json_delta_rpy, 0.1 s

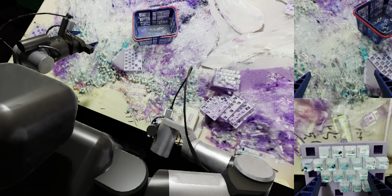R 179 -279 61, 18 1 -98, 9 -100 0, 71. L 438 212 220, 81 -14 -57, -16 -99 2, 103. Camera 125 -218 925, 20 9 -98, 38 -93 0

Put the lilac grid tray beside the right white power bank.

{"right": {"position": {"x": 0.0, "y": -0.5, "z": -2.3}, "grip": 0.58}}
